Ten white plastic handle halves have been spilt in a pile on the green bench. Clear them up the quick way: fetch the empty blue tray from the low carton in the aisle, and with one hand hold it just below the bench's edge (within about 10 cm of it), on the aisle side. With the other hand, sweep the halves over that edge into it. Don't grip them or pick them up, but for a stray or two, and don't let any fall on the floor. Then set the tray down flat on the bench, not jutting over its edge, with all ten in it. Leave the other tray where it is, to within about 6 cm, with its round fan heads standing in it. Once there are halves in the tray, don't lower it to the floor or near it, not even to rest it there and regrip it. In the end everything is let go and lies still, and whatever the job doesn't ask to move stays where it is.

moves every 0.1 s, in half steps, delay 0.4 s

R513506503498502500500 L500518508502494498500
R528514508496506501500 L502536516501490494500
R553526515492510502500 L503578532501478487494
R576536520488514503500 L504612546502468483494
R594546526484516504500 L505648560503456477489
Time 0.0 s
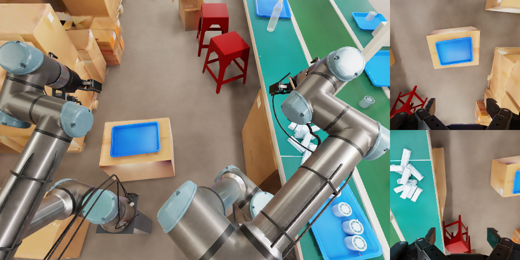C560 R587650376500588547400498503088 L401652379498588547400499499088

R607550529482520504500 L506674570504448472489
R616554531482520504500 L505692577504444470489
R620556532481522506500 L503702579505440468490
R622558532481522506500 L505708579505438468490
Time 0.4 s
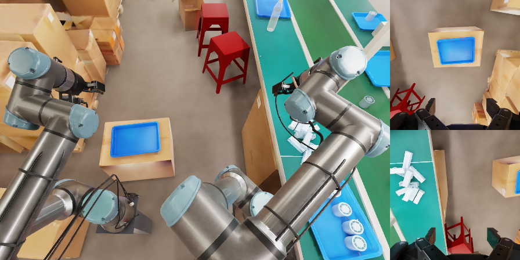C560 R592653378500590544400497506088 L401659382498588547400503491085

R622558532481522506500 L505710577505438468490
R622558532480522504500 L505714569505438468490
R622558534480522504500 L503716561505438468491
R622558534480522504500 L503720549505438468490
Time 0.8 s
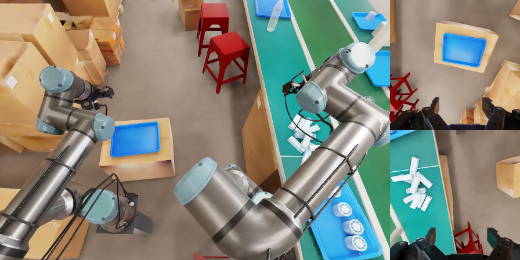C560 R605659381502593537401496515088 L402681392498588548406515469074

R622558534480524504500 L502722538505438468490
R622558534480524504500 L504722526505440468491
R624558533480524504500 L503724514505440468491
R624558532480522504500 L504724501505442468490
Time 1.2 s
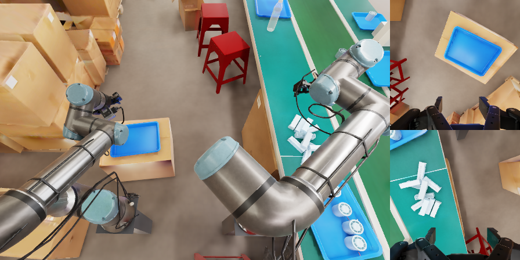C560 R621667386503596528403495525088 L403710402497587550422529444062

R624558532480522504500 L506724488505442468492
R622558532480522504500 L504722474506442470491
R622560532481522506500 L504720462504444470492
R622560532481522506500 L504718452504444470492
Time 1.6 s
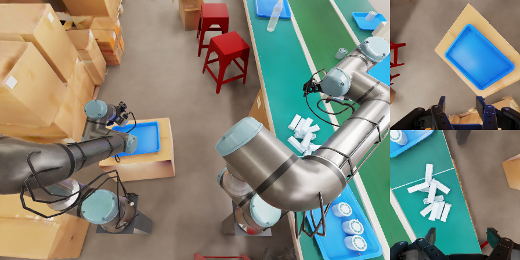C560 R634673389503598521406496534088 L404734405496586551440538429055

R622560532481522506500 L504718444504446470492
R618558531480522504500 L503716440504446472492
R611554530482520504500 L504716436504448472492
R594546524484518504500 L503704440504450474493
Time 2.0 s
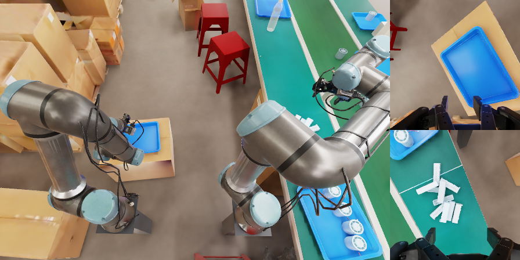C560 R649680393503599513409497542088 L404761404495586551465546419046

R578538519486514503500 L503692442504454474494
R554526512490510502500 L502656452504462481500
R535516509494506501500 L501626461502470483500
R519510504 L500584473502480489500
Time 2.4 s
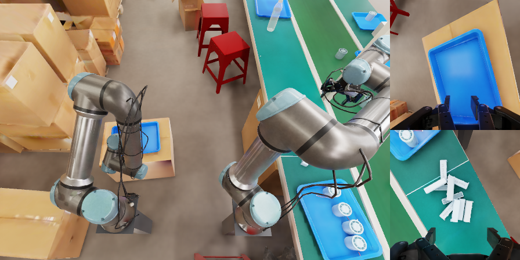C560 R664688398501600504414499551088 L405791396493586551492551414036

R511506502 L500552484503488493500
R506504501 L500528492502494498500
R504502499 L501514496
L500506498
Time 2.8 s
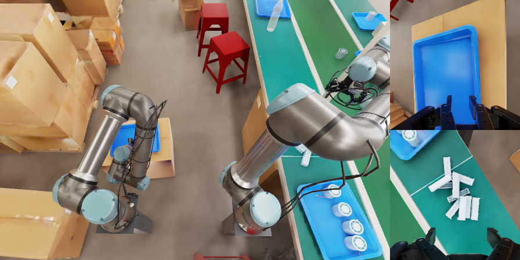C560 R670691399500600500416500554088 L405808391492586551509552415033

hold
hold
hold
hold
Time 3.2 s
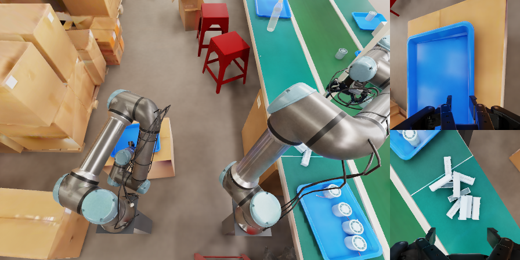C560 R671691399500600500416500555088 L405812390492586551513552415034

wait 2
L501520496504500499500
L500540490508500500500
L499560488517500502500
L497572488525500503500
L494562501534500505500
L493548514540500505500
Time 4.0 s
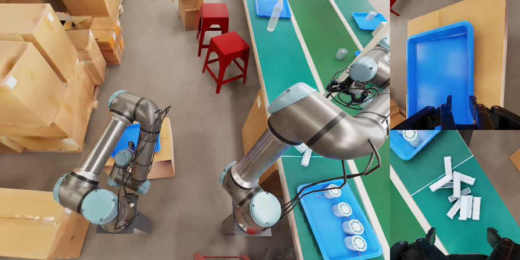C560 R671691399500600500416500555088 L405813390492585552513552416034

L491528525543500507500
L492514530543500507500
L494506528536500506500
L495502524530500506500
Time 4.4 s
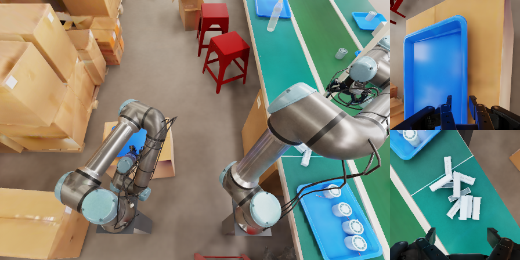C560 R671691399500600500416500555088 L405821389491580560512560421034

L496506519521500503489
L497510515513500501489
L498512509506500501485
L497510507504500499485
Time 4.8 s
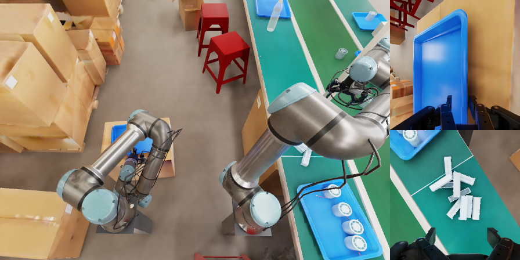C560 R671691399500600500416500555088 L404823393489567574510574434034

L498508502502500500477
L498506500500500500478
L498504500500500500481
L498502500500500500483
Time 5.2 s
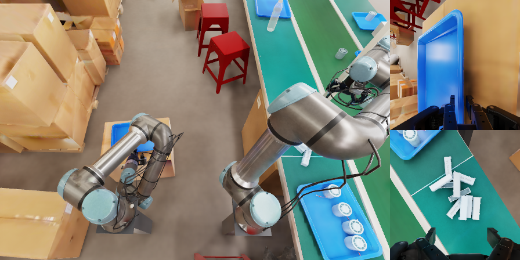C560 R671691399500600500416500555088 L404824395488563577509578438023

L498502498500500500488
L500502498500500500488
L500500498500500500488
hold
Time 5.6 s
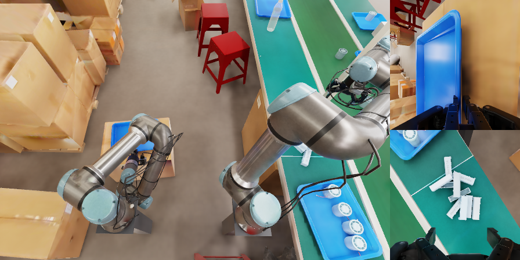C560 R671691399500600500416500555088 L404825395488562577509578438013

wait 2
L501482504
L503466505
L505434511
L508406517
L530384522500508500490
L552368523500516500490
L594374524500534500490
L628382524500548500490
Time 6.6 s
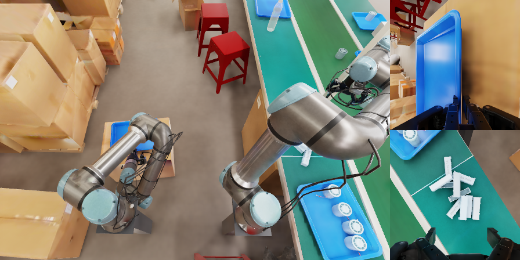C560 R671691399500600500416500555088 L404820395488563577509578438013

L657398524500560500490
L675412522500568500490
L685422520500572500490
L690428517500574500490
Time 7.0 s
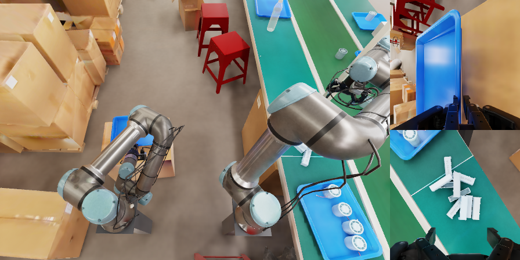C560 R671691399500600500416500555088 L410807398493563578505578437013

R500500498500506500500 L692432516500576500490
R501502494500512500500 L694432514500576500490
R502504489500524500500 L694432514500578500490
R504506483500532500500 L696432513502578500490
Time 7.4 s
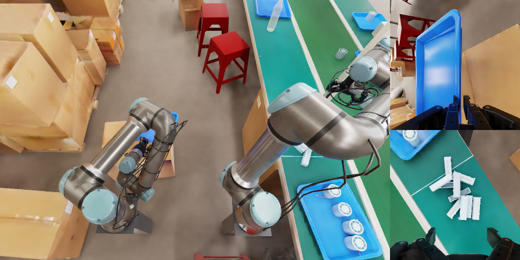C560 R671691399500600500416500555088 L430796400514563576488578438013

R507506476500546500500 L695430511502578500490
R508508470500554500500 L697430509502576500490
R509510465500564500500 L696430507500576500490
R508510463500568500500 L694430506500576500490
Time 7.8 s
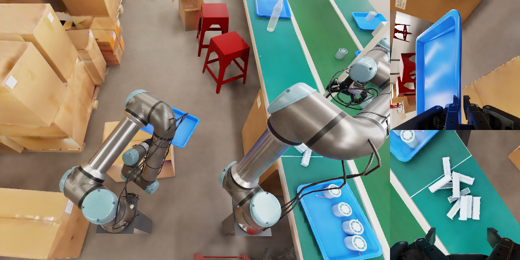C560 R671692398500600500420500560088 L456788402540563566467577446013

R510512461500572500495 L694430504500576500490
R510512461500574500495 L691428502500576498490
R510512461500574500493 L693428500500576498490
R510512461500574500490 L693428500500576498490
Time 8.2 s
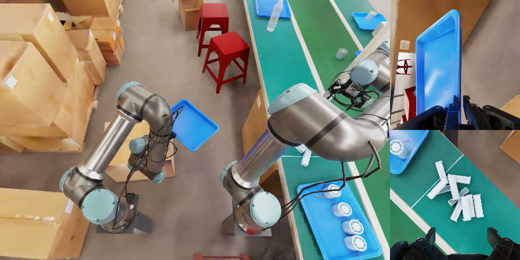C560 R672693395500600499433500574088 L477781403557563553453577457013

R510510461500574500495 L693430500500572498490
R510510461500574500500 L690432498502568498490
R510510461500574500500 L682438498502558498490
R510512461500576500500 L674444498502550498490
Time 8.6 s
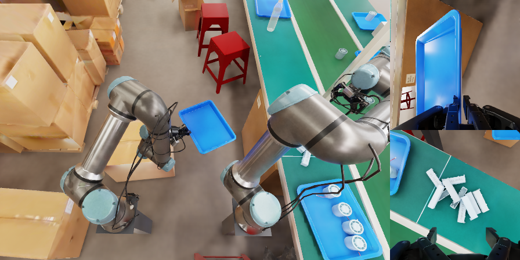C560 R673694391500600499459500591083 L500774404570564532442577473013

R510512461500574498500 L664452498500536500490
R510512461500572498500 L655460498500526500490
R509510465500564498500 L643468499500516500490
R507510468500558500500 L637474498500510500490
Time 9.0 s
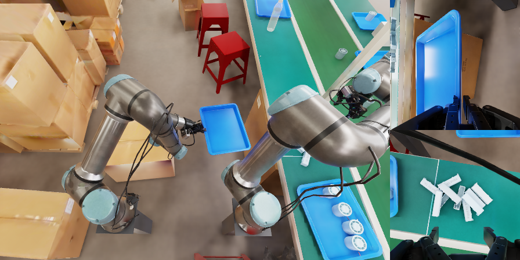C560 R674695386499600500488500599079 L522767404577563511437577491013

R506508474500546500500 L615480499
R505506478500536500500 L594488499
R503504485502524500500 L564492500
R502502491502514500500 L539494499
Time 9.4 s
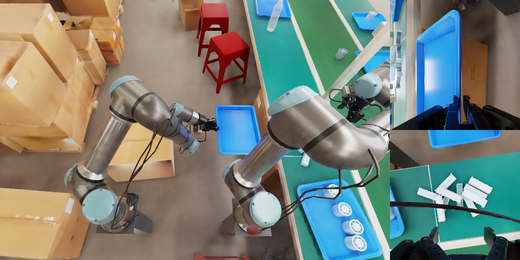C560 R675697382500600500518500598079 L541762403577563501437577499013

R503500495500508500500 L522498499
L510498500
L506500501
hold
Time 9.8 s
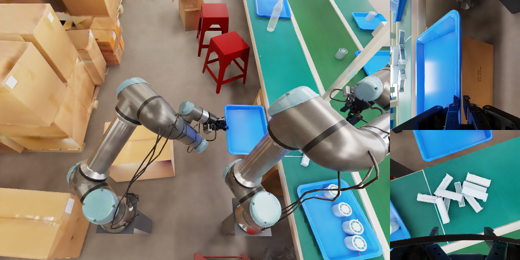C560 R675698380500600500534500594079 L553760403577563500437577500013

hold
hold
hold
hold
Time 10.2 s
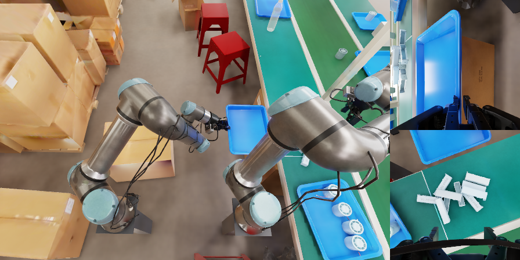C560 R675698379500600500536500593079 L555760403577563500437577500013

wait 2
R499516488502504500500 L508498490
R502532473502506500500 L516498478
R506570445502514500500 L522496470
R509598420500522500500 L525496466
R511628395500528500500 L521494473
R514650378500534500500 L514492482
R515664367500536498500 L508492490
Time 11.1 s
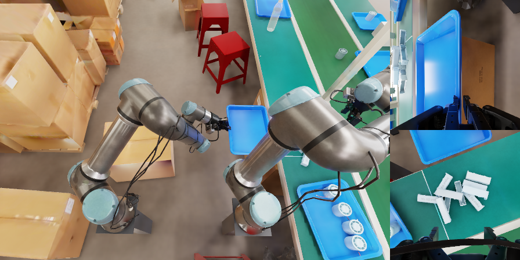C560 R676700377499600500538500593079 L556760402577564499436577500013

R516672361500538498500 L505494495
R512672378500534498500 L502494498
R509672395500528500500 L502494500
R504662427500520500500 L500494500
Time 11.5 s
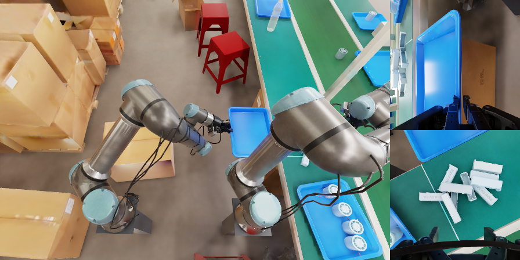C560 R678714366499600500547501588079 L558760399577564499436577500013

R502652452500514500500
R487628489500506500500
R472608514
R447576549500496500500
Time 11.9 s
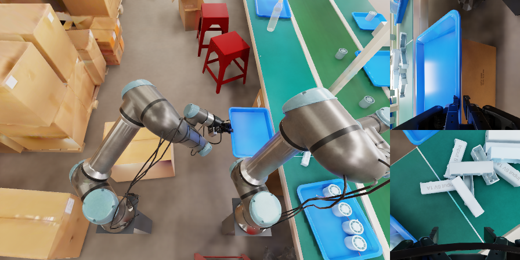C560 R680735352500600500559500581079 L559760398577564499436577500013

R427548576500494500500
R410526592500490500500
R400514602500490500500
R394506604500488500500
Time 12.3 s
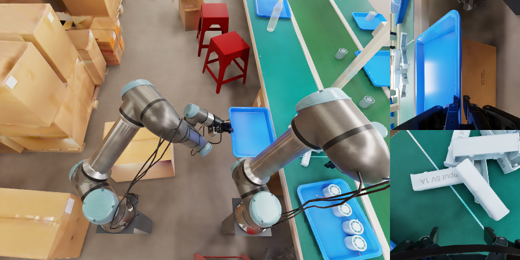C560 R678752349500600500562500578079 L559759398577563499437577500013

R390502605500488500500
R386500604502486500500
R384498602502486500500
R381498599502486500500
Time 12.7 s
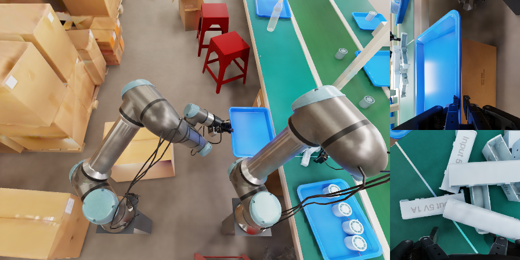C560 R669755359500600500559501581079 L559759398577563499437577500013

R378498597500484500500
R375498592500484500500
R372498588500482500500
R369498583500482500500
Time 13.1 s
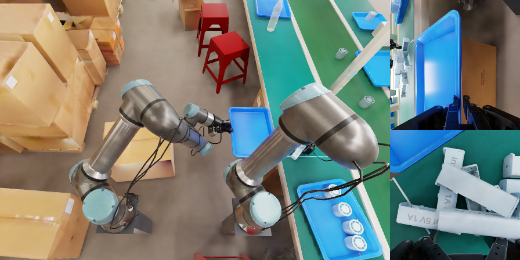C560 R656756371500600500555501584079 L559759398577563499437577500013

R366498577500480500500
R362498572500478500500
R359498567500476500500
R355498557500470500500
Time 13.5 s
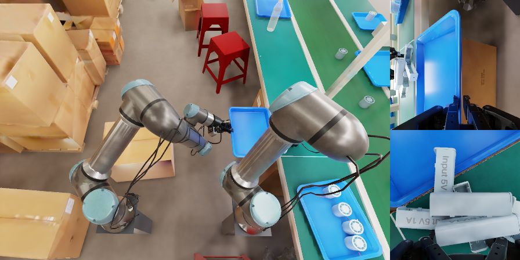C560 R641756382499600500549500587079 L559759398577563499437577500013

R353498547502466500500
R350498534502464500500
R348498524502462500500
R376456516502466500500
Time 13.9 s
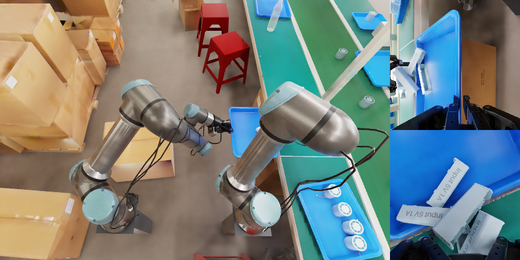C560 R625756392499600500541501591079 L559759398577563499437577500013

R404416509500472500500
R469376497500494500500
R524348488500514500500
R591360477500546500500
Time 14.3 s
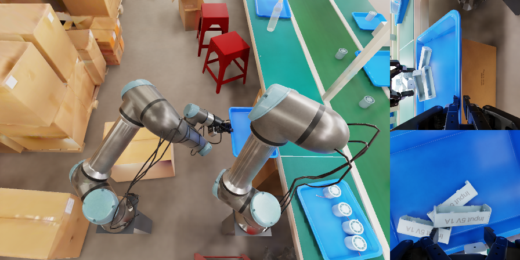C560 R608756396500600500527500596079 L559760398577563499437577500013

R642382466500574500500
R677410456500594500500
R696432452500608498500
R705446448502614498500
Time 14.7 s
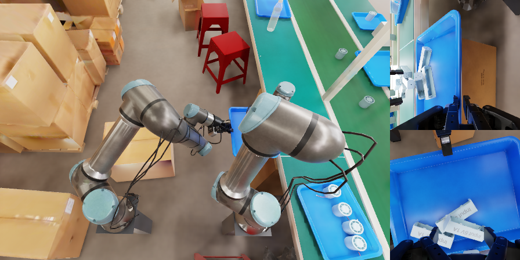C560 R602743397499600500522501597079 L559760398577563499437577500013

R709454447502618498500
R702462448500614500500
R694466450500608500500
R661472458500588500500
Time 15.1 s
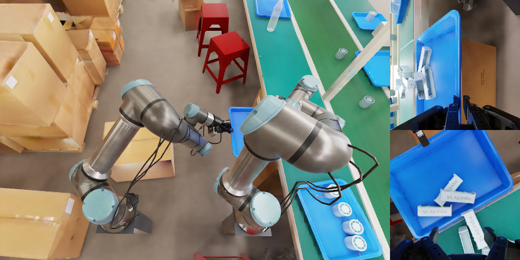C560 R621731392499600500555501584079 L559760398577563499437577500013

R629478465500572500500
R587484476500548500500
R552490486500528500500
R529494491500516500500
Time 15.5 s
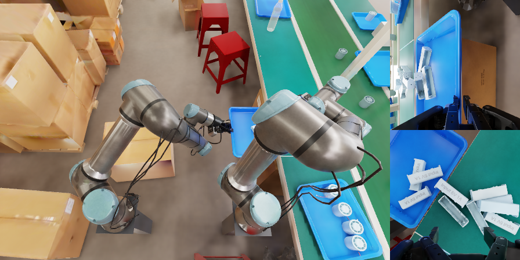C560 R648726386500600500590500545079 L559760398577563499437577500013

R514498497500508500500
R506500499
hold
hold
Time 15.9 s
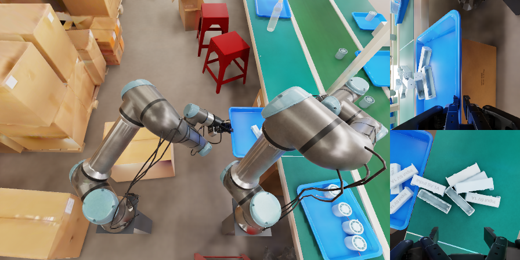C560 R658724383500600500596500528079 L559760398577563499437577500013

hold
hold
R513506503500488500495 L501500514
R524512507500476500495 L500500529
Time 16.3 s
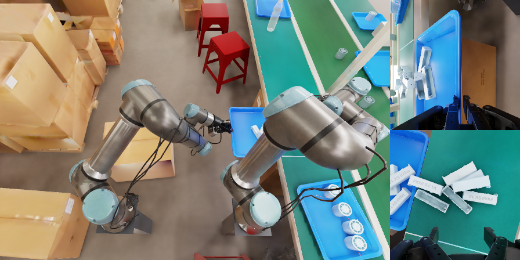C560 R659724383500600500597500525079 L559760398577563499437577500013

R552524513500454500492 L501502551
R574534520500434500492 L499504570
R598544525500412500492 L500504572
R613552530500398500493 L501502567
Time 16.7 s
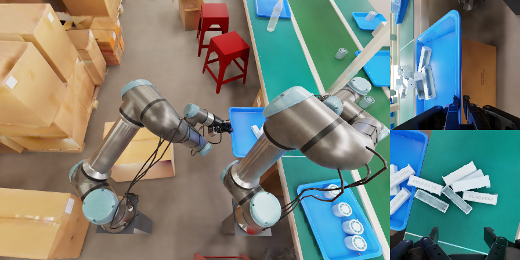C560 R659724383500600500597500526079 L559759399577563499437577500013

R622564532500390500492 L500502547
R627574535500386500493 L499502531
R607596529502406500495 L500502516
R585612522502426500500 L500502508
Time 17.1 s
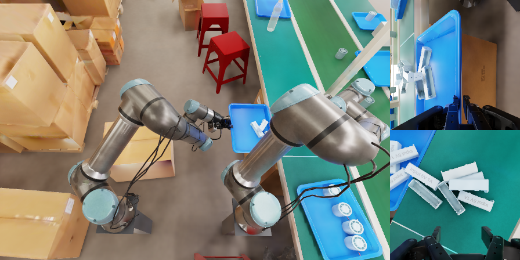C560 R667728385500600500587500549072 L559759406577563500437577500013

R553624517500452500500 L499502504
R527628512500470500500
R485600534500472500500
R449570555500470500500
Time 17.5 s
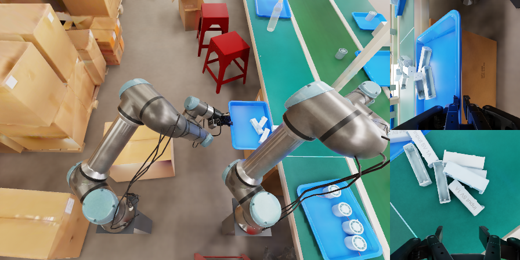C560 R683738389500600500554500584064 L559759411577563500437577500013

R416542572500462500500
R394522585500458500500
R382510586500454500500
R374506586500452500500
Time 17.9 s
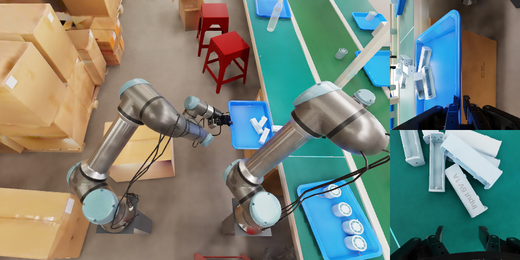C560 R686752392500600500542500591064 L559760411577563499437577500013

R366502579500450500500
R363498574500448500500
R359498565500446500500
R355498557500446500500
